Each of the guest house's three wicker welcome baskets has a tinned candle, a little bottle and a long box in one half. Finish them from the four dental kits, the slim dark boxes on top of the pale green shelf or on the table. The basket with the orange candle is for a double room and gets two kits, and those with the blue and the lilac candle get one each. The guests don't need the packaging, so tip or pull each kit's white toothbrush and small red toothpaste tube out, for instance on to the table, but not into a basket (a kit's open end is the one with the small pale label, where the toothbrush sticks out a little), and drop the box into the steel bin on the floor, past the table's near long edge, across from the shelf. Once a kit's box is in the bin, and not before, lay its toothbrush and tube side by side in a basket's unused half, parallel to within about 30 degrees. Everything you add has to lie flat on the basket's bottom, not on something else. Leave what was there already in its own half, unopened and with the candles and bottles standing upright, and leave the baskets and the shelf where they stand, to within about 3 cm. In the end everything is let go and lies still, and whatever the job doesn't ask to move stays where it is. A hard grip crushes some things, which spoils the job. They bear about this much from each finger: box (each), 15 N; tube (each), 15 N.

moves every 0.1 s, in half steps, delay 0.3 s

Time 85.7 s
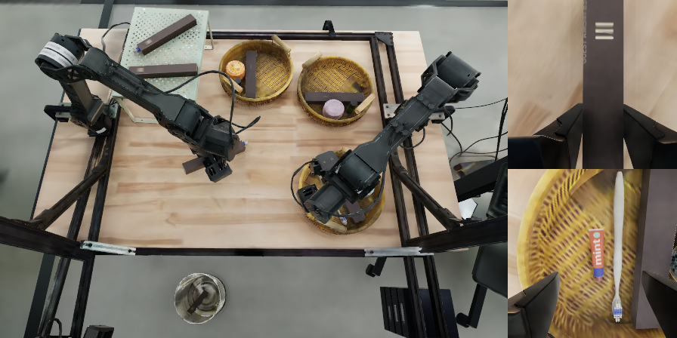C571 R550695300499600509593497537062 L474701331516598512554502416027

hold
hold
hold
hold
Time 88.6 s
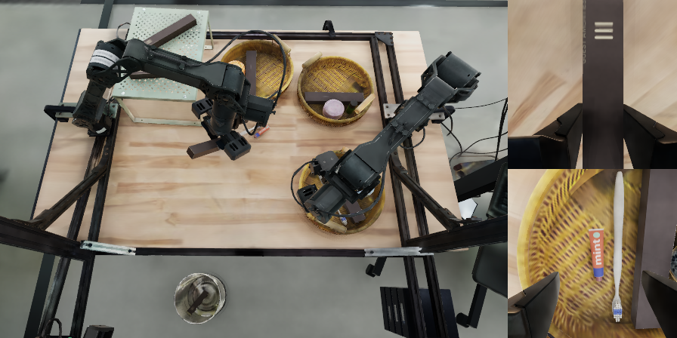C571 R550695300499600509593497537062 L475692333481597488562502421027

L485498490505498496500
L479498489506500494500
L480500487504500493500
L481502488504500493500
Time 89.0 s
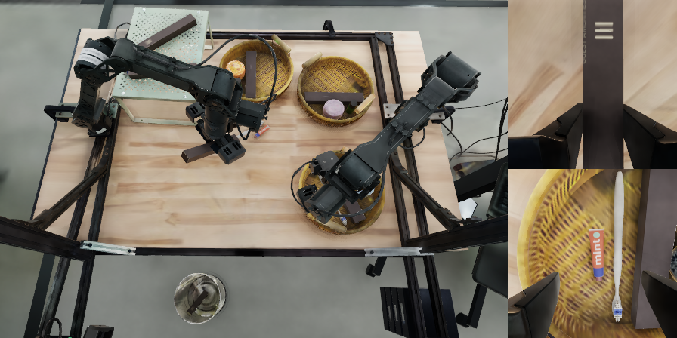C571 R550695300499600509593497537062 L472691331483598489561502421027

L478504490506498494500
L474504488506498494500
L476504489505500492500
L476504489505500492500
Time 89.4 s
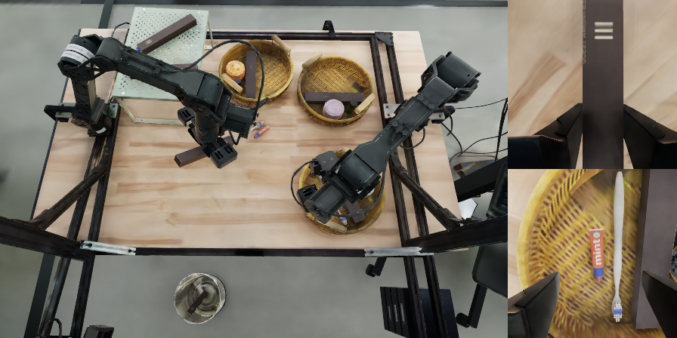C571 R550695300499600509593497537062 L467691329488599493561502421027

L475506487507500493500
L475506487507500493500
L474506488507500493500
L474504488505498492500
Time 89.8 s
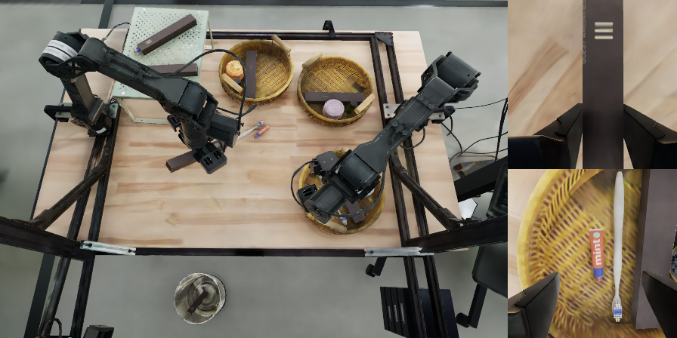C571 R550695300499600509593497537062 L462692326493600497561502421027

L485502493
L485504493502500497500
L481504493505500496500
L478506490505500496500
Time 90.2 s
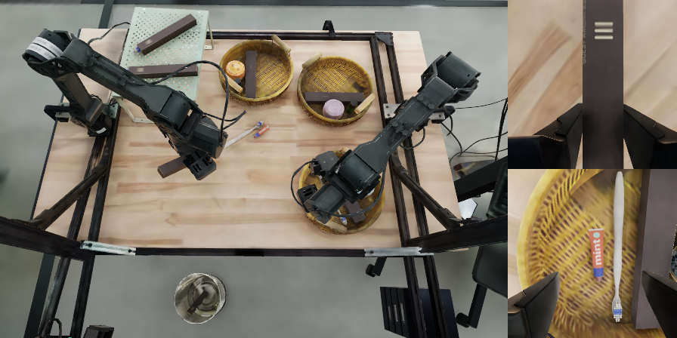C571 R550695300499600509593497537062 L458693324498600501562502421027

L481504493503498495500
L483504494
L484504492502500497500
L484504492505500496500
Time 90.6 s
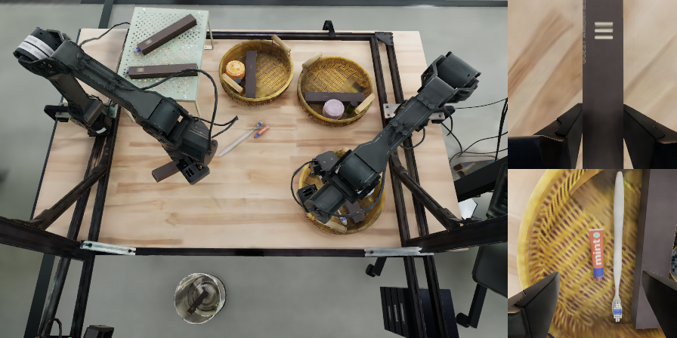C571 R550695300499600509593497537062 L454694322500600503561502421027

L487502494
L489502495
L489502495501500498500
L492500497
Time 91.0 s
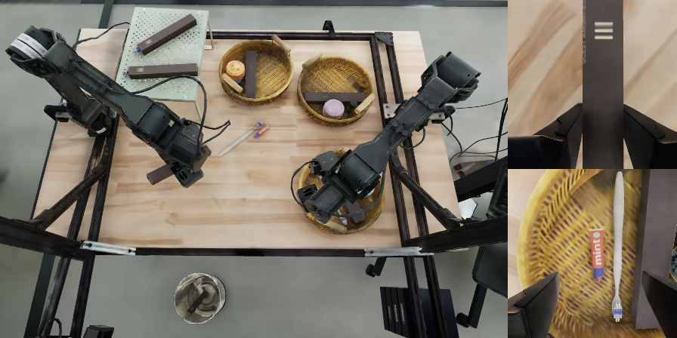C571 R550695300499600509593497537062 L451694321503600506561503421027

L494498498502500497500
L494496498502498497500
L493496496503498495500
L493496496
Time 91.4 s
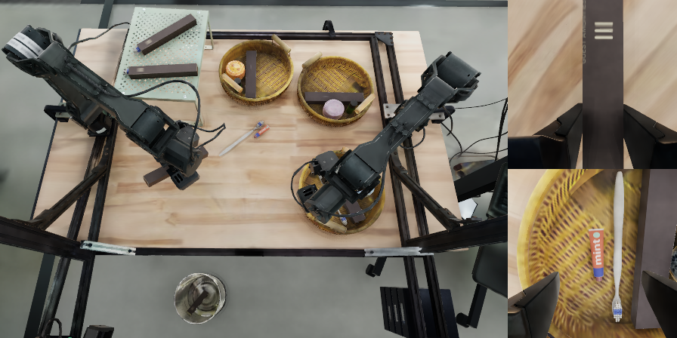C571 R550695300499600509593497537062 L449694320505600506561502421027

L493496496502500497500
L493494496
L492496497504500498500
L492496497505500496500
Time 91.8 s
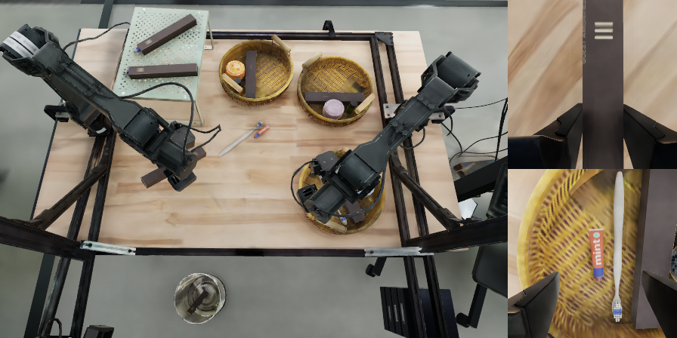C571 R550695300499600509593497537062 L448694319507599508562502421027

L494496498
L493494496502500497500
L493494496502500497500
L497496498
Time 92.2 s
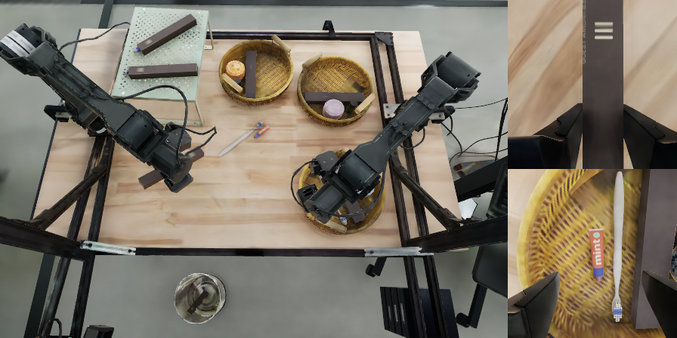C571 R550695300499600509593497537062 L446693318509599510561502421027

hold
hold
hold
hold
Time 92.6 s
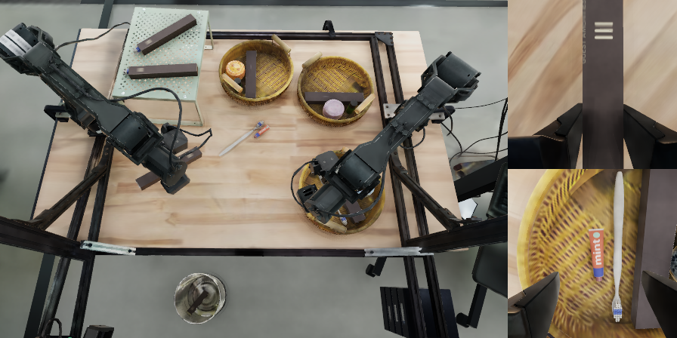C571 R550695300499600509593497537062 L445692318510599511561502421027

L501500498
L505502492498504496500
L513504480494508494500
L519508470494514491500
L526508460490518489500
L530510450488522485500
L530512441487526483500
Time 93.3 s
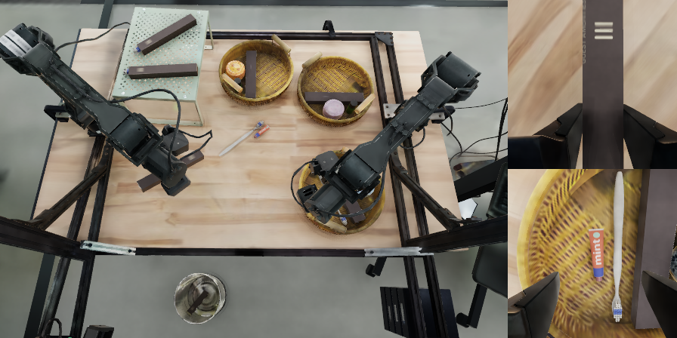C571 R550695300499600509593497537062 L448693315514599508558498418027

L533510433487530480500
L536508425485532479500
L536504418485534476500
L533500412484538473500
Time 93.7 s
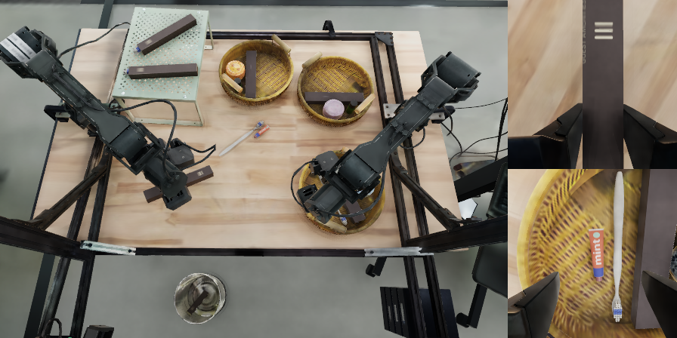C571 R550695300499600509593497537062 L455695302528596494539483410027

L531496406484540469500
L528492404484540466500
L520486401482540465500
L514480400481540462500
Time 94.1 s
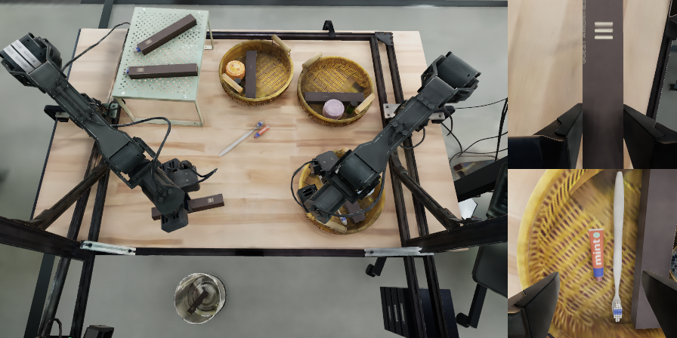C571 R550695300499600509593497537062 L461695286540589477514469406027

L508474398483540460500
L503468402484538459500
L494464406485538457500
L487460409483536456500
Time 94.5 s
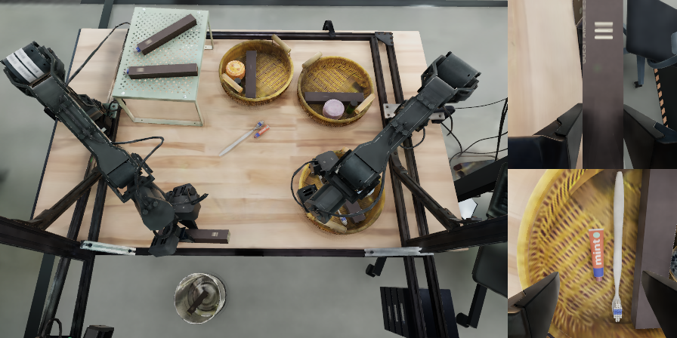C571 R550695300499600509593497537062 L464692266551572453478458412027

L478456415483534456500
L474454422483530456500
L467452429483528456500
L463452439483526456500
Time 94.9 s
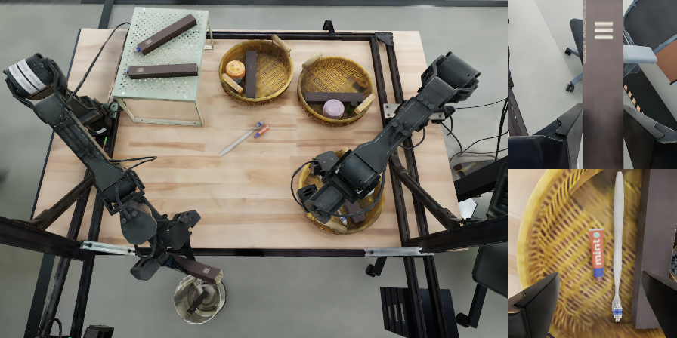C571 R550695300499600509593497537062 L463684248555549433445461426027

L459452445482524458500
L457454451483520460500
L456454460483518463500
L457458468485514464500
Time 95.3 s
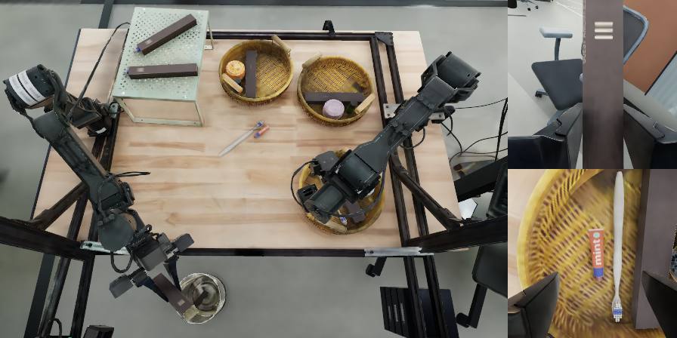C571 R550695300499600509593497537062 L456675235552524418423473443027

L458460476485512467500
L460464481486510470500
L464472486487508475500
L469476490490506479500
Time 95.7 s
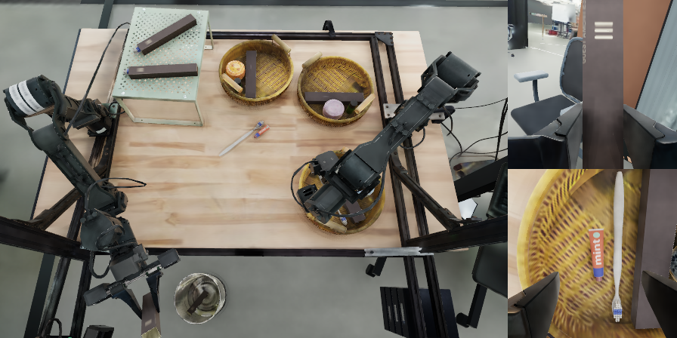C571 R550695300499600509593497537062 L447666228546502411412488454027

L475482491492506483500
L482488495494504487500
L489492498495502492500
L496500500
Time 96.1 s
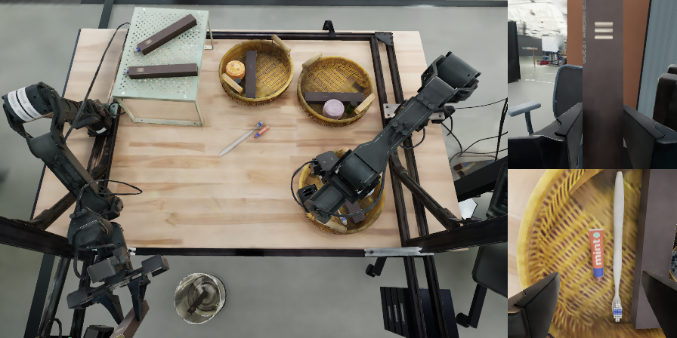C571 R550695300499600509593497537062 L442660226541488409409498459027

hold
hold
hold
hold
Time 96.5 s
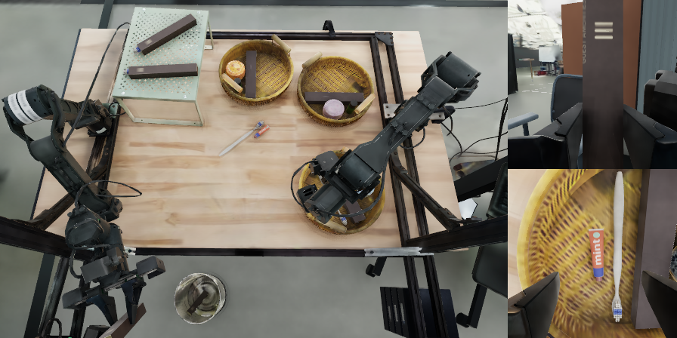C571 R550695300499600509593497537062 L440659225539485409408501460027

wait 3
R491498504497504501500
R470498517494518501500
R440494535490538501500
R411492555485556502500
R394490577479570503500
R384488599478578505500
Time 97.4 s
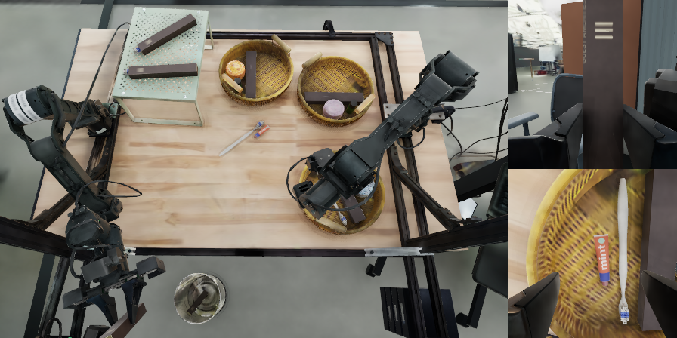C571 R544695303500600506597499526062 L440660225539485409408501460027

R384486623478582505500
R390486639478584505500
R405484648477580507500
R424484646480572509500
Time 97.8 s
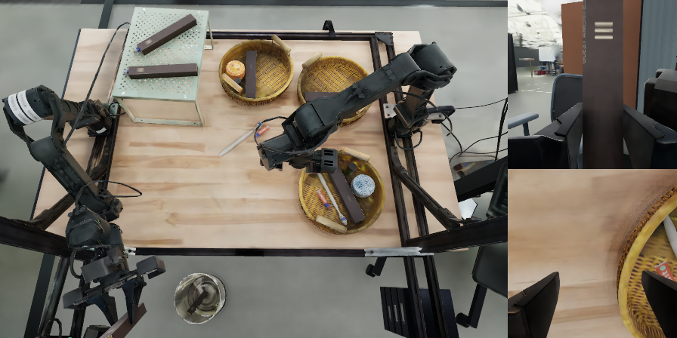C571 R519693326495600492594502466062 L440660225539485409408501460027

R444488633483562508500
R462490604487546506500
R481494564491528504500
R494496525496510502500
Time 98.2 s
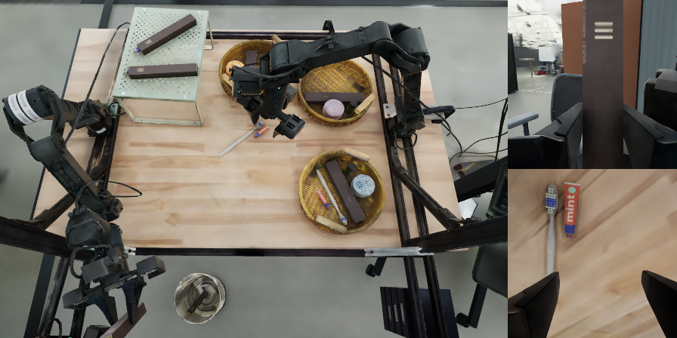C571 R506690352485598485570500429062 L440660225539485409408501460027

R500502504
hold
hold
hold
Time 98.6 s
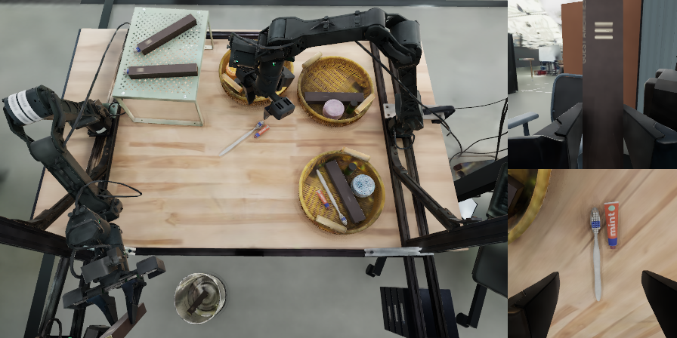C571 R504690360481597483561498421062 L440660225539485409408501460027

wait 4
R493506493501500498470 L500500500500500500530
R485514486502498497470 L500500500500500500530
R481518485504498498480 L498500499500500500520
R488512492
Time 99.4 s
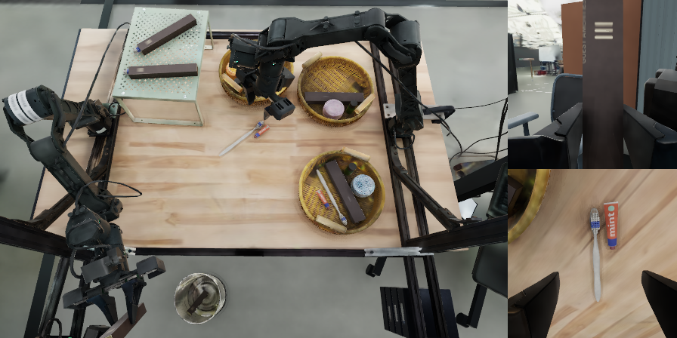C571 R504690359481597483561498421052 L440659225539485409408501460036

R496504500 L495500497
hold
hold
hold
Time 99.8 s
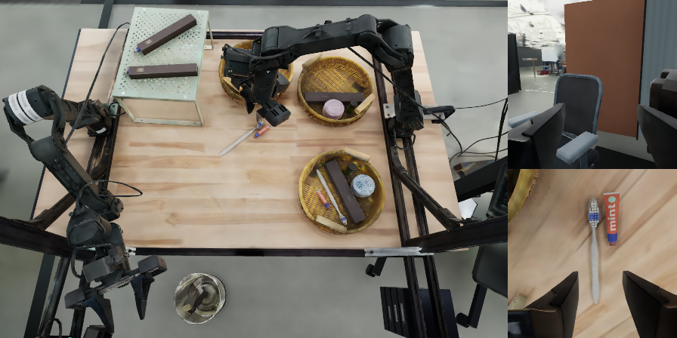C571 R501693357483597484562498422033 L441659226541485410409500459055

hold
hold
hold
hold
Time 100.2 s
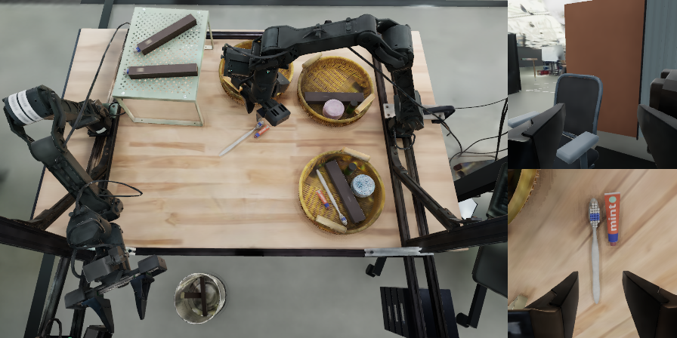C571 R501693357483597484562498422033 L441659226541485410409500459055

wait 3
R486512489502500497500 L497498498
R473526478504498493500
R464538467505498492500
R459544464505498492500
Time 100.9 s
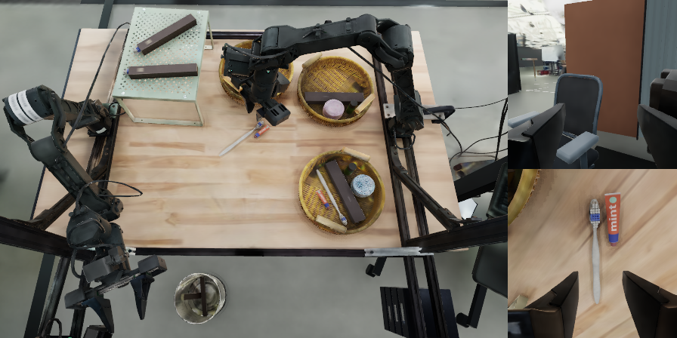C571 R500693357483597485562498421033 L441659226541485410409500459055

R473528478503498495500
R473528478503496495500
R467538474504498493500
R471544475505498496500
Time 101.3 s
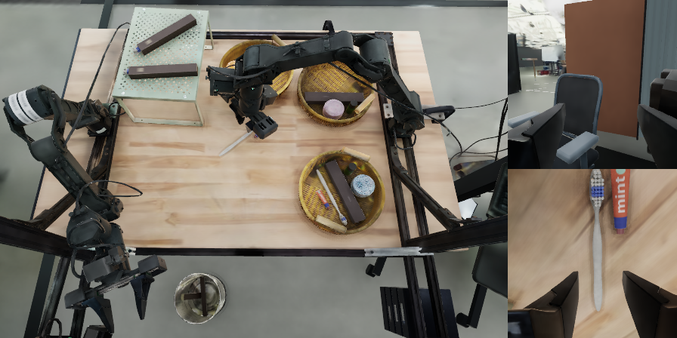C571 R494701350489599488563497422033 L441659226541485410409500459055

R482542484504498498500
R492534495
R497526498
R501516498
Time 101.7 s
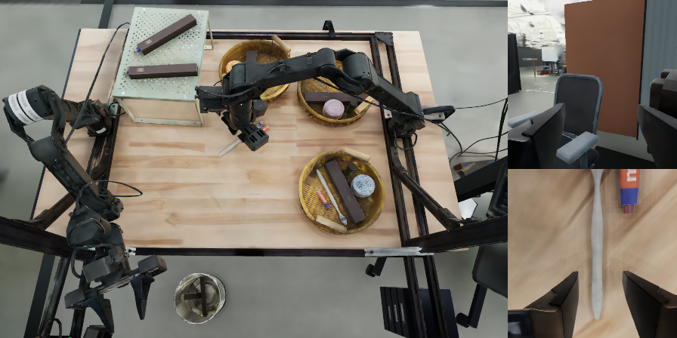C571 R488710347492599490564498423033 L441659226541485410409500459055

R501510498
R500504500498500499468
R500502500498500499468
R501498498500500500481
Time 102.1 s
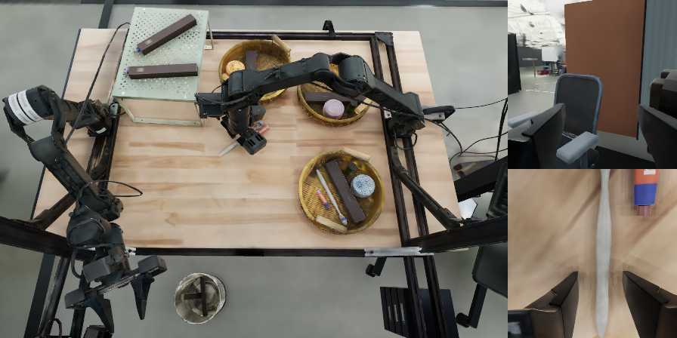C571 R488713347492599491564498423033 L441659226541485410409500459055

R500498500500500500492
R500500500500500500492
R500500500500500500492
R501486498
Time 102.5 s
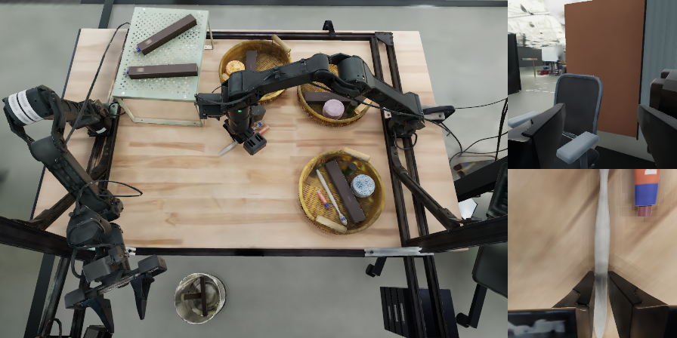C571 R488713347493599491564498423009 L441659226541485410409500459055

R503472499
R504452500
R508436503
R512428500
R514426500
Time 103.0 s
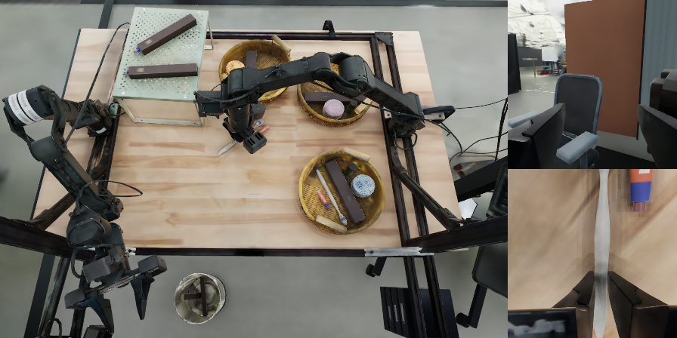C571 R489708347493599491564497423009 L441659226541485410409500459055

R510456499
R504486500
hold
hold
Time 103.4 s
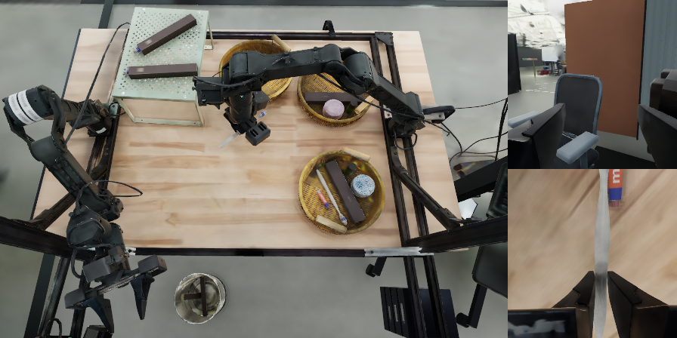C571 R491695347493599491564498423009 L441659226541485410409500459055

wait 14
L512498503502498501500
L544500516509492501500
L587502539518482502500
L629502566524472503500
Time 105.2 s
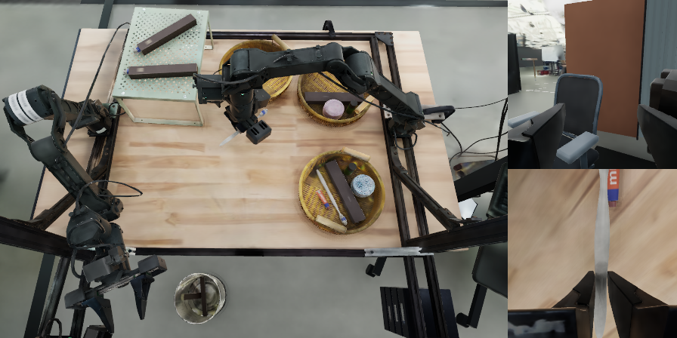C571 R491695347492599491564498423009 L441660226541485410409501459055

L645502588527468506500
L645502604528466508500
L629502613527468510500
L609502612524470511500
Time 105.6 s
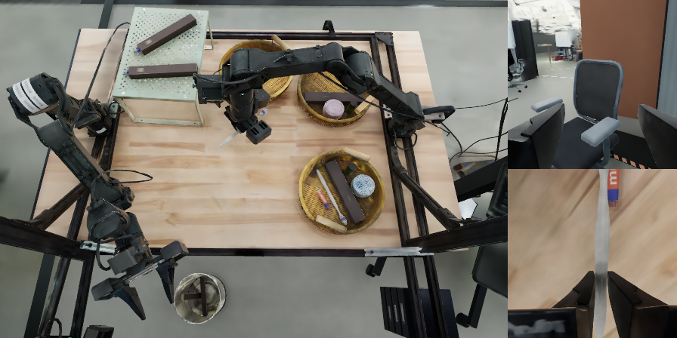C571 R491695347492599491564498423009 L466660239556503417417506444056

L580502594518476509500
L548500562511486505500
L521502527505494503500
L506496509
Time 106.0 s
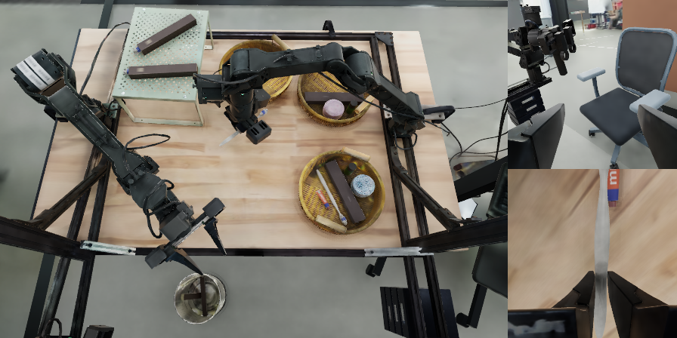C571 R491695347492599491564498423009 L485661259569518430428510432056

L502498504
L504500505
L504500505
L504502505
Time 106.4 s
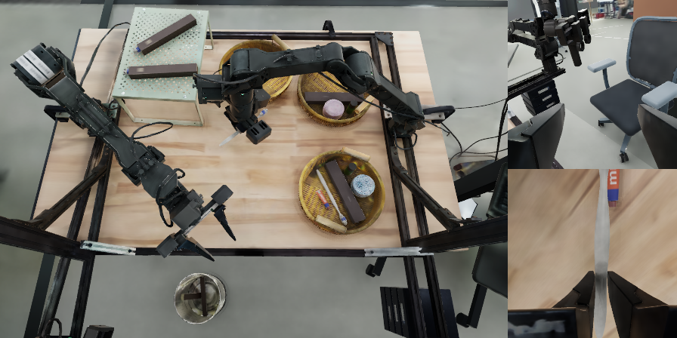C571 R491695347492599491564498423009 L486661261569520431428511431056

L503500502
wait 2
R502498508
R511492528501506498492
R527484555502512497492
R544478580503518495492
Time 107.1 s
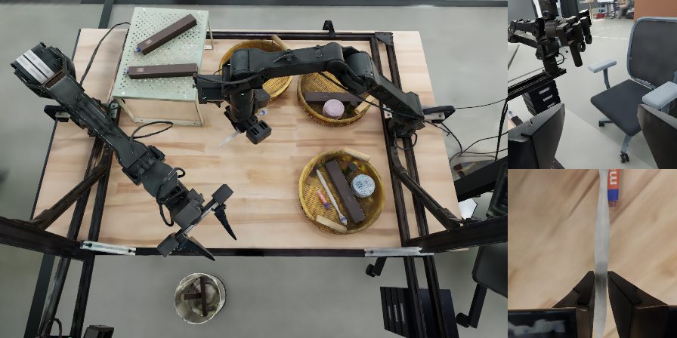C571 R491695347493599491564498423009 L486661261569520431428511431056

R560472600506522494492
R578470612506524494492
R598470615504528493492
R616474612505530492492
